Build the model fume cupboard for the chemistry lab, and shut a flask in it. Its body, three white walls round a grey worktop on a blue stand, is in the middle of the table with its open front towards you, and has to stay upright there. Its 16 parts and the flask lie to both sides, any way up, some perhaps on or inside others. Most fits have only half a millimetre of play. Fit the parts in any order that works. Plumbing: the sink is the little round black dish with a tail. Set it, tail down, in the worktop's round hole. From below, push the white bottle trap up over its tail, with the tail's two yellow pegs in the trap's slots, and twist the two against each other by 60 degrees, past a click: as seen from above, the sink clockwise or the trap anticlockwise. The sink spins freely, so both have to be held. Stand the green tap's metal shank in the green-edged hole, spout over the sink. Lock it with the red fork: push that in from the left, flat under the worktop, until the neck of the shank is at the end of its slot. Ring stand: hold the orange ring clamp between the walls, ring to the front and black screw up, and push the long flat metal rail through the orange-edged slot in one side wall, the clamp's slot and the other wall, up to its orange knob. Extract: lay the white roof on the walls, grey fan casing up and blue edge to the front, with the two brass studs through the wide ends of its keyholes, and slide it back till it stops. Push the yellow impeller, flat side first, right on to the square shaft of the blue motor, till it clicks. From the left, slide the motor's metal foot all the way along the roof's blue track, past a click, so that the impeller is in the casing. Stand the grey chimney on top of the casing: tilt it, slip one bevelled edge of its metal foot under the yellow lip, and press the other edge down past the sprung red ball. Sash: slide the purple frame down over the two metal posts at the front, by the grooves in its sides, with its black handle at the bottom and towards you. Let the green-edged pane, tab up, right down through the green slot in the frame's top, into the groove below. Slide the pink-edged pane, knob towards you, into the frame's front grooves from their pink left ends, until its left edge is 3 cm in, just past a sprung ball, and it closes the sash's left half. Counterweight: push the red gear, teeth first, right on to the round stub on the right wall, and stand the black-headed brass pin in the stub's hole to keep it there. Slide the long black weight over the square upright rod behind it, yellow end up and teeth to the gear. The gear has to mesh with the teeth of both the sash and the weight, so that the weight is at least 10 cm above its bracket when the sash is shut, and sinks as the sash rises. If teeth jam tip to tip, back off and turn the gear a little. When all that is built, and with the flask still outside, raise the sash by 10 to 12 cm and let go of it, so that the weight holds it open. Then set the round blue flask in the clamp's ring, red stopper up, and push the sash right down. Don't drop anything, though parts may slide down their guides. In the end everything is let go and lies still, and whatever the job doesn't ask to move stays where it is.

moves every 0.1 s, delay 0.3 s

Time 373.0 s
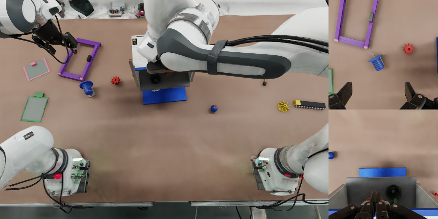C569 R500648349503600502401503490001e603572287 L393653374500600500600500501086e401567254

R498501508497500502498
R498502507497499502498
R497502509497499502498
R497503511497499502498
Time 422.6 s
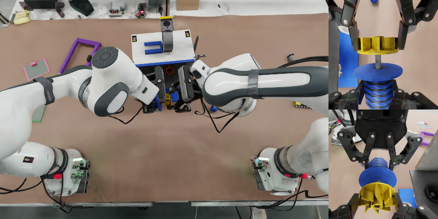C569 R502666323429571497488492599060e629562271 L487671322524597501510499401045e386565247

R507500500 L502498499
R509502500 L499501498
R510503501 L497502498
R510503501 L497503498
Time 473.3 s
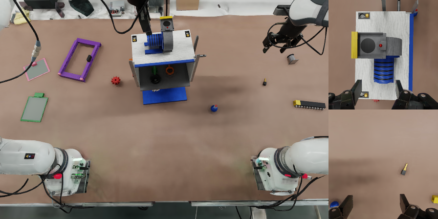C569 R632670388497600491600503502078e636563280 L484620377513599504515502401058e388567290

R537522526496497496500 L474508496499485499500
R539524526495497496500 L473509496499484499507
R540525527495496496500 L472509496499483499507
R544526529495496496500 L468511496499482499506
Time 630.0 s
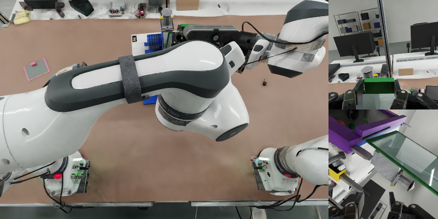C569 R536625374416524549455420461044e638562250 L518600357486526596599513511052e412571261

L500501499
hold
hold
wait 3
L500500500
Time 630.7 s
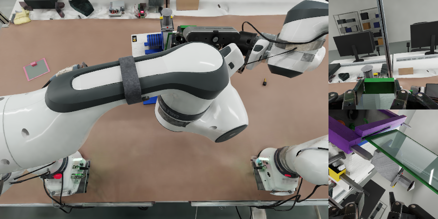C569 R536625374416524549455420461044e638562250 L518601357486526596599513510052e412571261

L500501501
L500503501
L500503501
L500503501
L501503501
L501503500
L501503500
L502503500
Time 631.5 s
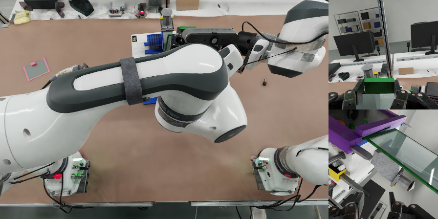C569 R536625374416524549455420461044e638562250 L517602357486526596599513511052e412571261

L502504501
L502503501
L502502501
L503501501
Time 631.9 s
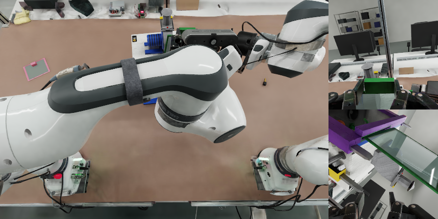C569 R536625374416524549455420461044e638562250 L517603357486526595599513511052e412571261

L503500500
L503500500
L503500500
L503500501
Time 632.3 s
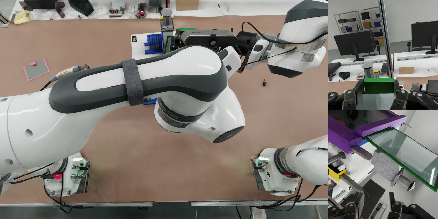C569 R536625374416524549455420461044e638562250 L517604357486526595599513511052e412571261

L503500501
L503500501
L503500501
L502499501
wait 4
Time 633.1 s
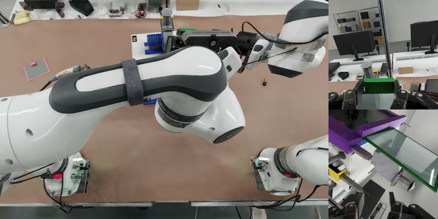C569 R536625374416524549455420461044e638562250 L518604357487526596599512510052e412571261

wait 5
L502499501
L503499501500500500490
L505499501
L507498501499500499490
L506498501
L505498501
L504498501
L504498501
L502499501499500498490
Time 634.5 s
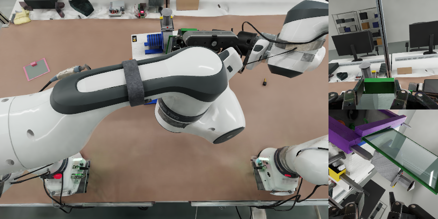C569 R536625374416524549455420461044e638562250 L518604357488526596599512510052e412571261

L499500500499500496490
L497501500499500495490
L494502500500500493490
L493503499500500492490
L491503497500501491490
L490504495499501491490
L489504494499502491490
L489505493498502491490
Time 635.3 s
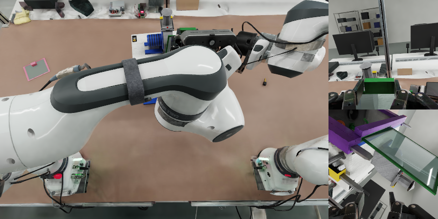C569 R536625374416524549455420461044e638562250 L517604358487525596599509511052e412571262

L490507493498502492490
L491508493498502493490
L492509493498502495490
L494509494498502495490
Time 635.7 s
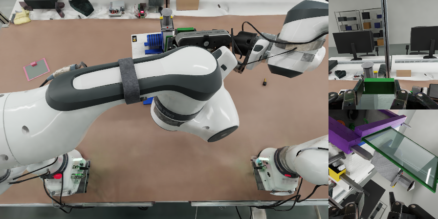C569 R536625374416524549455420461044e638562250 L516604358488525596599505512052e410570262

L495508494498502496490
L496508494498502497490
L496507494498502497490
L496507494498502497490
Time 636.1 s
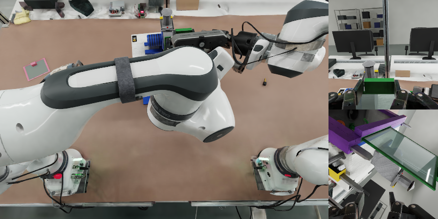C569 R536625374416524549455420461044e638562250 L515605358489525596599502511052e408569263

L496507494497502497490
L497506494497502498490
L498504494497502498490
L499503495
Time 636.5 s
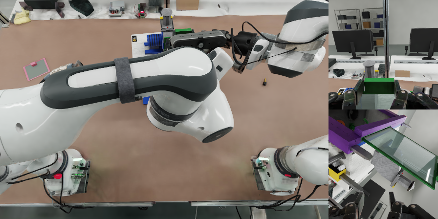C569 R536625374416524549455420461044e638562250 L514605358489525596599500511052e407569263

L500501497
hold
hold
hold
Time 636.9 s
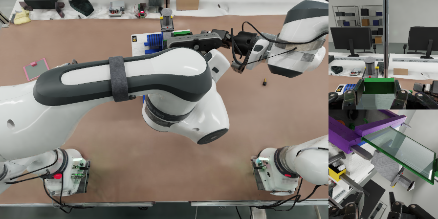C569 R536625374416524549455420461044e638562250 L513607357491527596599498510052e405568264

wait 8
L500507501
L500516501
L500525501
L500534501
L500540502
L499544503
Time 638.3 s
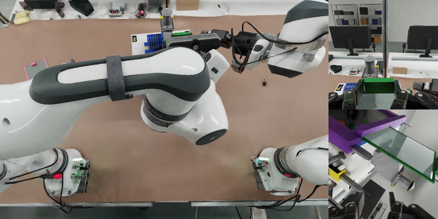C569 R536625374416524549455420461044e638562250 L513607356492528596600499509052e405568264

L498542504
L498541505
L498542505
L497547505498498498490
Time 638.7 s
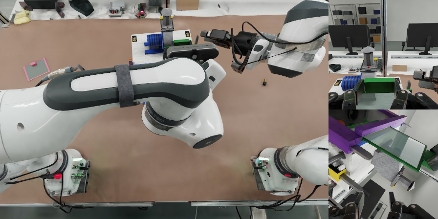C569 R536625374416524549455420461044e638562250 L514616355492527596600500508052e406568263

L497553505498498498490
L497557505498498498490
L497551504498498498490
L498541504498498498490
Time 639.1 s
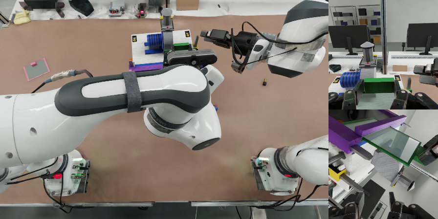C569 R536625374416524549455420461044e638562250 L514619355492526596600500508052e408569262

L498533503498498498490
L498527503498498497490
L498524503498497497490
L498525503498498497490
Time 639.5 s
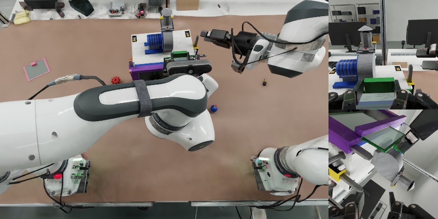C569 R536625374416524549455420461044e638562250 L514630356493526596600501507052e410571261

L498527503498498498490
L498527503498497498490
L498523503498497498490
L498520502498497498490
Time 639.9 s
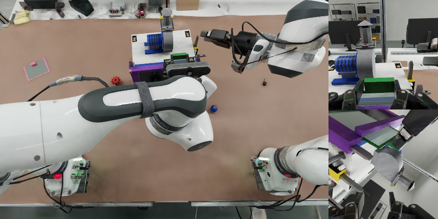C569 R536625374416524549455420461044e638562250 L514632356493527596600500507052e411571261

L498516502499497498490
L498512502499498498490
L498511502499498498490
L498510502499498497490
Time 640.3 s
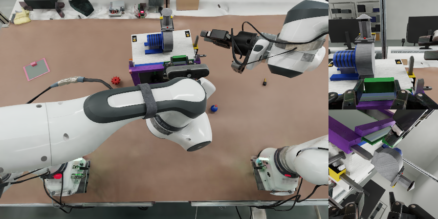C569 R536625374416524549455420461044e638562250 L514635356493528596600501507052e412572261

L498509502499498498490
L498506502
L499505501
L499505501
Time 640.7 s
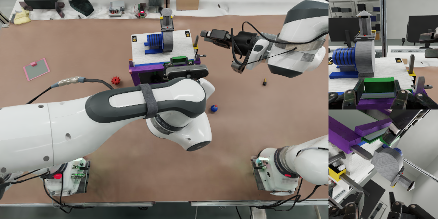C569 R536625374416524549455420461044e638562250 L514637356493528596600499508052e413572261

L499505501
L499505501
L499505501
L499505501
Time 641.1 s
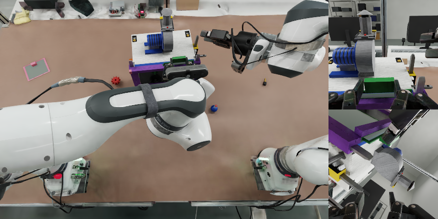C569 R536625374416524549455420461044e638562250 L514637356493528596600499508052e413572261

L499505501
L499504501
hold
hold
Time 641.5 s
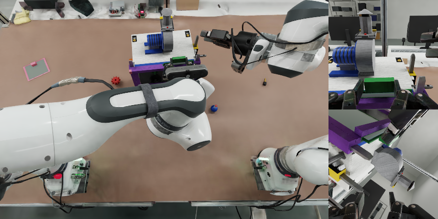C569 R536625374416524549455420461044e638562250 L513638356492529595600499508052e413572261

L499497501
L499496500
L499496500
L499496500
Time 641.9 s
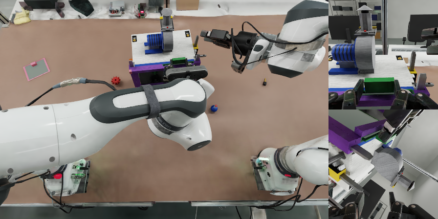C569 R536625374416524549455420461044e638562250 L513639356492529595600499509052e414572261

L499496500
L499496500
L499498500
L498500500498501500490
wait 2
L498501500
L498503500
L498504500
L498505500
L498507500
L498508500
L498508500
L498508500
L498507500
L498507500
L498507500
L498505500
L499503500
L499502500
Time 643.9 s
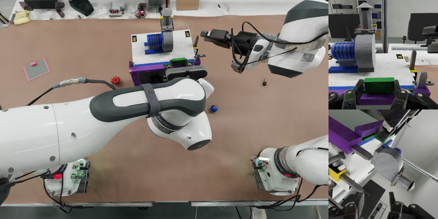C569 R536625374416524549455420461044e638562250 L513641356492531595600499509052e414572261

L499502500
L499502500
L499502500
L499502500
L499502500
L499502500
L499502500
L499502500
L499501500
L499500500
L499500500500500500514
L499500500500500500512
L499500500500500500512
L499498500500500500506
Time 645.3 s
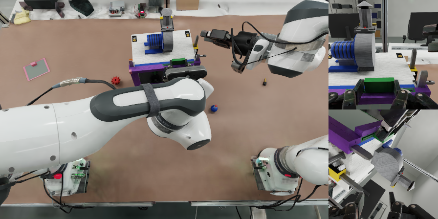C569 R536625374416524549455420461044e638562250 L513641356492531595600499509052e414572261

L501495499
L500495499
L500495499
L500495499
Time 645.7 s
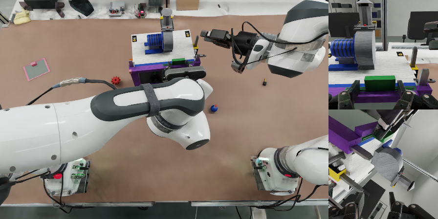C569 R536625374416524549455420461044e638562250 L513642356492531595600499508064e414572261

L500495499
L500495499
L500495499
L500495499
L500495500
L500496500
L500497500
L501498500
L501498500
L502499500
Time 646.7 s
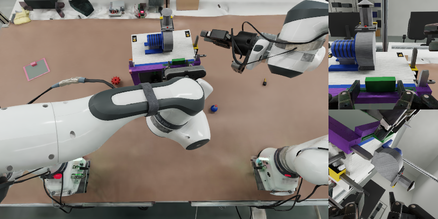C569 R536625374416524549455420461044e638562250 L513641356492531595600498509064e413572261

L502499500
L502499500
L502499500
L502499500
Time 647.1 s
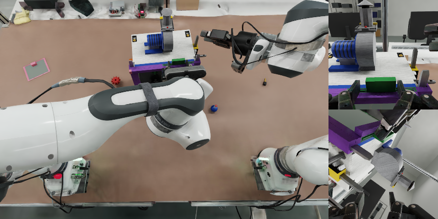C569 R536625374416524549455420461044e638562250 L513641356492531595600499509064e413572261

L501499500
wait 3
R504501500503496498500 L502496490
R507503500505492497500 L503493480
R513505500509486495500 L504489467
R518508500511483494500 L504487458
R522511500512481493500 L502488457
R522511499513480493500 L501490461
R521511498514479492500 L486491479496503502500
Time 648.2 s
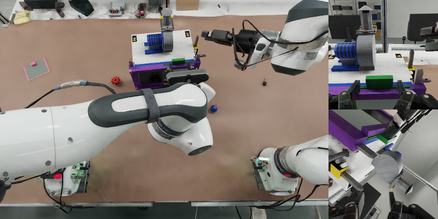C569 R538625374412525541456426450044e639562251 L515638350492529595600499508064e413572259

R520511498515479492500 L473492496495505505500
R517509500514481493506 L459493509494508508500
R513506502513483494506 L449492515494511509500
R510504503512484495506 L445494515493513510500
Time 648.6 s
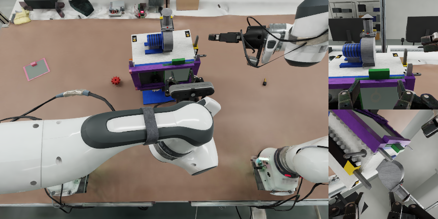C569 R545629373408529525462436433044e639562254 L515634340493528596600501507064e409570259

R509504503512484496500 L444496511492515510500
R510504503511485496500 L445498508492516510500
R511504504511485496500 L446498507492517510500
R507502504509489497500 L460502502493513507500
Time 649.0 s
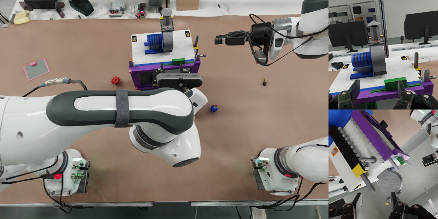C569 R549631373407534513470447421050e639561258 L502629347496530595599512500064e395565269

R507502504509488497500 L460502503493513507494
R508502502509487497500 L460500505495514507494
R510502501510486496500 L456497508496515509494
R508501503508489498500 L464499504497512506500
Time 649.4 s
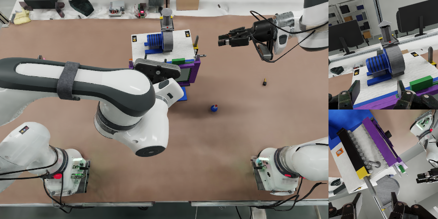C569 R552632373407538505477455414050e638561262 L489627350503537593597521488064e374564282

R508501503509488498506 L462498503496513506500
R509502502509487497506 L461496503496514507500
R510503502510485496506 L457495504496516508500
R508501503508489498500 L467497501497513505500
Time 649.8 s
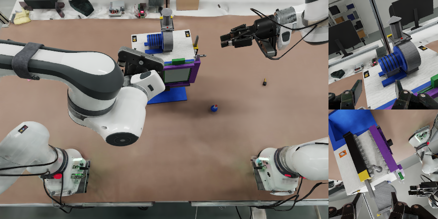C569 R555634373409542498485462409050e638561265 L478625355508541591593530479058e357568291

R508501503508488498500 L465497501497514505500
R509502502509487497500 L464497501497515506500
R511502502510485497500 L460497502497517508500
R508500503508488498500 L470498499498514505500
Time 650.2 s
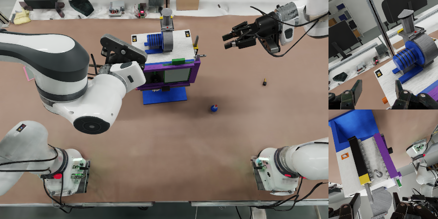C569 R558635373412546491493468405056e637561268 L468623358511545589588537471058e342574295

R508501503508488498500 L467501500498514504500
R509502502509487497500 L466504499498515505500
R511503501510485497500 L462506501498517507500
R508500502508488498500 L471507499499514504500
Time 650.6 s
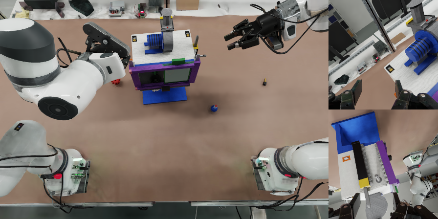C569 R561636373415551485502475403056e637561272 L457621362516550585581543460058e327584297

R508500502508487498506 L470511499498514504495
R509501502509486497506 L469516498498514505495
R511502501510484497506 L467519499498515507495
R508500502508488498500 L476516496499513504500
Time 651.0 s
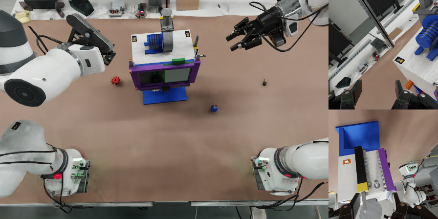C569 R564638373419556480512482402056e636562274 L446621366520554582572548451058e314595294

R508500502508488498500 L475518495499513503500
R509501502509486498500 L475521495498513504500
R511501501510484497500 L471526496498514505500
R508500501507487498500 L480521494498512503500
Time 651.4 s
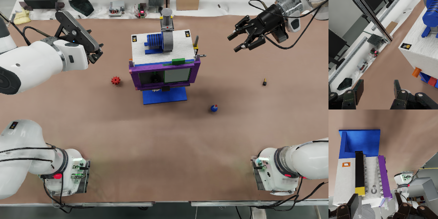C569 R567639373425562475523489403062e635562277 L434625371523559578562553442053e304608289

R509500502507487498500 L479521493498512503500e482532465
R510501502508486498500 L478521493498513503500e485527459
R511502502509485497500 L474524494498514505500
R508500502507488498500 L481519492498511504500
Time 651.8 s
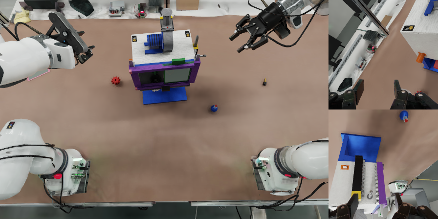C569 R570640373431566472532494406062e635562279 L425631374524563574553555436053e298617283

R508500501508487498506 L480520492498511504500e493513460
R508501501509486497506 L482520492498512504500e495511461
R509501500510484497506 L478524494497514505500
R505500500507487498500 L484519493498511503500
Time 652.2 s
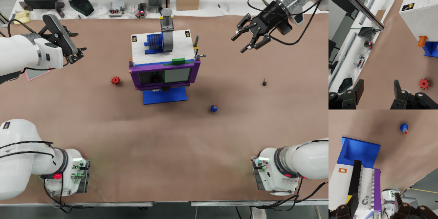C569 R574642374437572470543499410062e635563280 L413637377526567570542558430053e295623273

R504500500507486498500 L483518494498511503500e500504468
R505501500508485497500 L483517495498512503500e501502470
R506502500509483496500 L479520497497513505500
R503501500507486497500 L485515497498510503500
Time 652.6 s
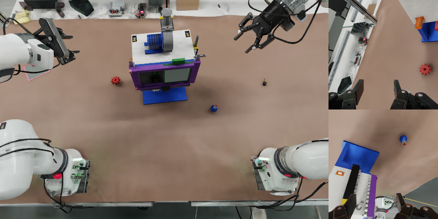C569 R578643374444577469552504415068e634563281 L403644380527571565530558425053e294625264

R503500499507486497500 L484514500498510504500
R504501499508485497500 L484514502498511504500e504494484
R506502500509484496500 L479517503498512505500e504493485
R503500500507487498500 L485513502498509503500
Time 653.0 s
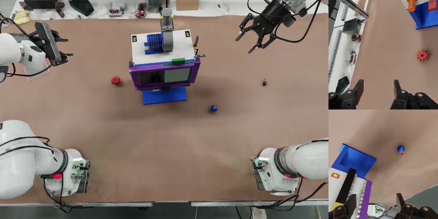C569 R581644374451582468562507422068e634563281 L394650381527575561519557420053e294626257

R503500500508486498507 L482515503498509504500
R505501500509485497507 L481517504498510506500
R507502500510484496507 L477520506498511508500e504486493
R503500500508487497500 L484516503498509506500e505483495
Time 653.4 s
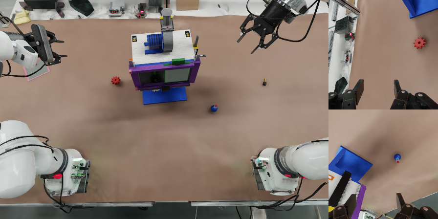C569 R584646374459585469571508430068e634563281 L385655384528578556508556418053e294628254

R503499500509487497500 L481517504497508506500
R504499500510486497500 L478519504497509508500
R506499500511484497500 L473522506496510510500
R503497498509487498500 L482517504497508508500
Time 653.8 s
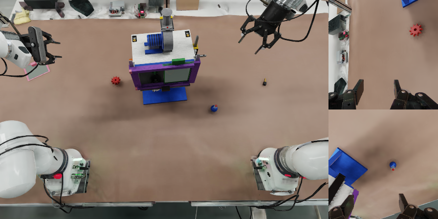C569 R587647375467589469579508439075e633563281 L376661387528580552497555417053e294629252

R504497497510487498500 L481517505497508508500
R506498496510486497500 L480518505496509508500e504478505
R508499495512484497500 L475522507495511510500e504478507
R505499493509487498500 L483517505496508508500
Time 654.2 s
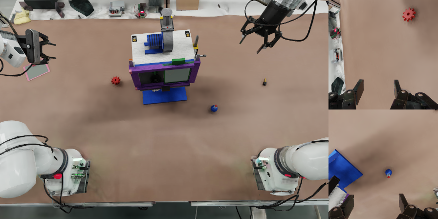C569 R590649376474592472585509449075e633563280 L366666390525584549485553416053e294629252

R505499491510487498506 L481517507496508508500
R506500491510486497506 L482517508496509509500
R508501492511484497506 L478520510496511510500
R505500491509487498500 L487515508496509507500
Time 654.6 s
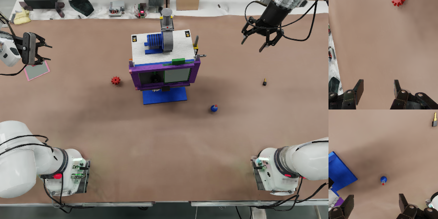C569 R593650377480595476590508458075e633562279 L357672392523586545476550417053e294628253

R505500491509486498500 L485516510496509508500
R507500491510485497500 L483517510496510508500
R508501492511483497500 L478520512496511510500
R505500491509487498500 L485515510497509508500
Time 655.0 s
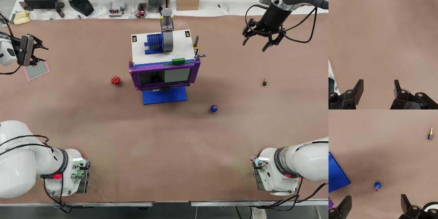C569 R596651377488598482595506470081e634562276 L346678395519589540464545418053e294628255

R505500490509487498500 L483515511497509509500
R506500491510486497500 L481516511496510510500
R508500492511484497500 L475519513496511512500
R505500491508487498500 L482514511497508510500
